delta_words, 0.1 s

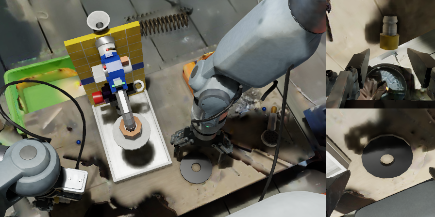R 89 936 248, -4 96 -27, 99 0 -17, 101. L -265 921 161, -15 99 3, -12 1 -99, 50. Camera 984, 0 92 38, 100 0 0

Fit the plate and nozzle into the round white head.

R right 0 tipaway 0 close 1 L left 3 down 3 near 3 tipnear 1 tipleft 1 open 1
